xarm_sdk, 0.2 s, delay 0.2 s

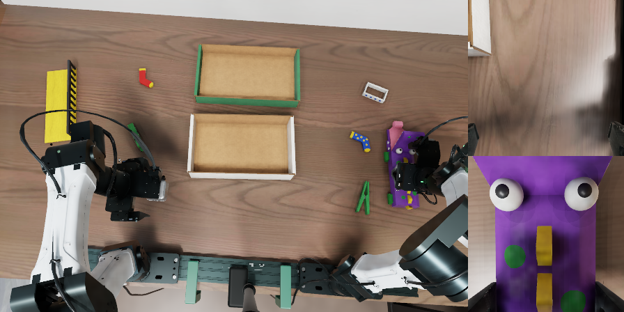R 280 -428 39, 38 4 -92, 1 -100 -4, 62. L 158 224 141, 0 -42 -91, -100 -2 1, 89. Camera 10 23 925, 31 1 -95, 6 -100 1
right.set_servo_cartesian([280.1, -428.2, 38.7, -177.3, -22.5, -0.6])
right.set_gripper_position(579)
left.set_servo_cartesian([157.8, 224.1, 141.3, 179.3, -25.0, -88.8])
left.set_gripper_position(835)

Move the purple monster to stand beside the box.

right.set_servo_cartesian([268.4, -390.8, 97.7, -179.2, -24.1, -7.6])
right.set_gripper_position(198)
left.set_servo_cartesian([157.8, 224.2, 141.3, 179.3, -24.9, -88.8])
left.set_gripper_position(838)
